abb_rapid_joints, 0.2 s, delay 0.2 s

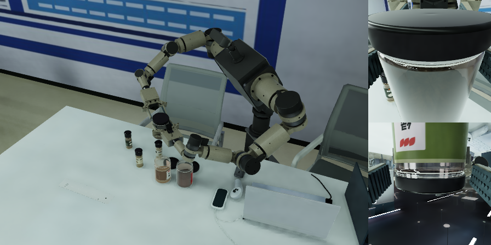R joints 24 95 120 24 44 67 65, 512 29 252, -5 93 -35, -100 -6 0, 75. L joints -7 82 111 51 73 73 69, 510 55 228, 12 -99 0, -99 -12 0, 76. Camera 927 1531 1276, -29 -77 -56, -94 35 0
T_ROB_R: MoveAbsJ [24.5,95.0,119.5,24.2,43.6,66.8,64.9], vmax, fine, tool0;
T_ROB_R: g_MoveTo 74.7;
T_ROB_L: MoveAbsJ [-6.8,82.0,110.8,51.3,73.2,72.7,69.1], vmax, fine, tool0;
T_ROB_L: g_MoveTo 75.6;

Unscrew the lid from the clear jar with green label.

T_ROB_R: MoveAbsJ [23.8,96.0,119.6,22.9,43.5,66.7,65.5], vmax, fine, tool0;
T_ROB_R: g_MoveTo 75.4;
T_ROB_L: g_MoveTo 69.5;
